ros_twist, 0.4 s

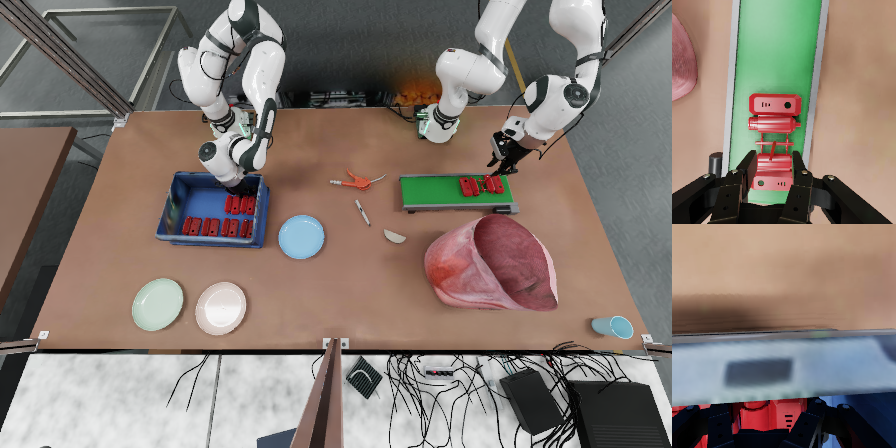R 355 -396 25, -2 8 -100, 6 99 8, 64. L 332 638 200, 0 -6 -100, -99 -11 1, 40. Camera 869 24 1056, -34 -1 -94, 0 100 -2

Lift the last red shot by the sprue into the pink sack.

right_twist: {linear: {x: 0.000, y: 0.000, z: 0.000}, angular: {x: 0.00, y: 0.00, z: 0.00}}
right_gripper: {position: 0.024}
left_twist: {linear: {x: -0.001, y: -0.001, z: 0.001}, angular: {x: -0.02, y: 0.01, z: 0.01}}
left_gripper: {position: 0.040}
